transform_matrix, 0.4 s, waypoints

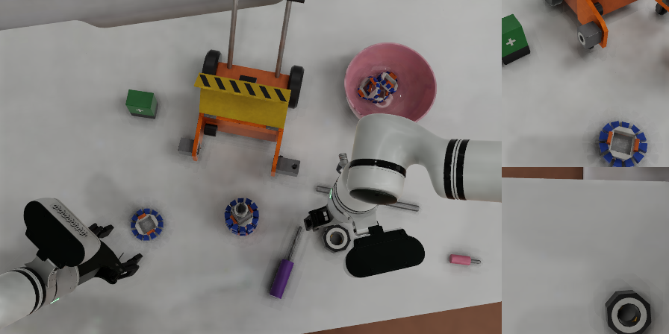R 289 -145 50, 0 0 -100, -8 100 0, 58. L 297 192 54, 31 -40 -86, -79 -61 0, 58. Camera 152 9 975, 25 -4 -97, -15 -99 0
right matrix: -0.997 -0.081 0.000 0.289 -0.081 0.997 0.001 -0.145 0.000 0.001 -1.000 0.050; gripper: 0.058
left matrix: 0.530 -0.790 0.309 0.297 -0.682 -0.613 -0.399 0.192 0.505 0.001 -0.863 0.054; gripper: 0.058

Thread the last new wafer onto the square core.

right matrix: -0.997 -0.081 0.001 0.289 -0.081 0.997 0.002 -0.145 -0.001 0.002 -1.000 0.050; gripper: 0.059
left matrix: 0.525 -0.794 0.306 0.299 -0.685 -0.608 -0.401 0.196 0.505 0.001 -0.863 0.048; gripper: 0.059
